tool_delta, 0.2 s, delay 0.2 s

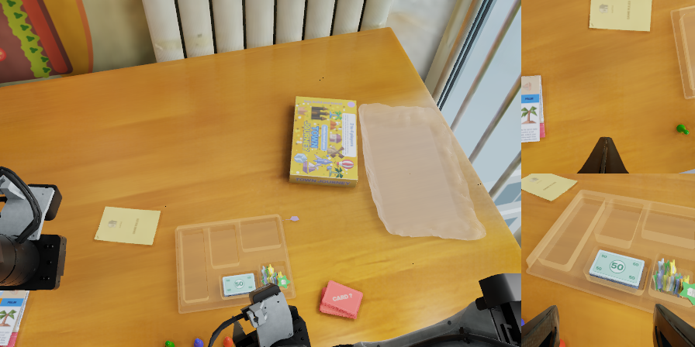R -11 755 238, -42 49 76, 88 3 47, 59. L -294 614 264, 1 93 36, 100 0 -3, 0. Camera 835, 0 83 56, 100 0 0

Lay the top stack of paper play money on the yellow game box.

R525497518498462521501 L500500500500500500500
